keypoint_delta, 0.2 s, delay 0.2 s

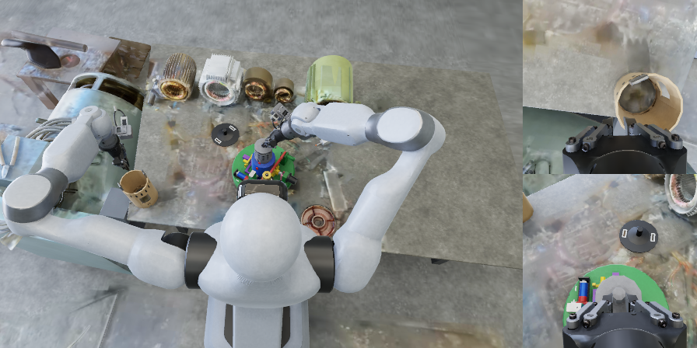R 24 1048 682, -43 87 26, 51 0 86, 18. L -514 1109 607, 0 100 0, 21 0 -98, 16. Camera 1291, 1 89 46, 100 -1 0

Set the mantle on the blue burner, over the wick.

R501508500510501514491501484 L500500500501500496499500504
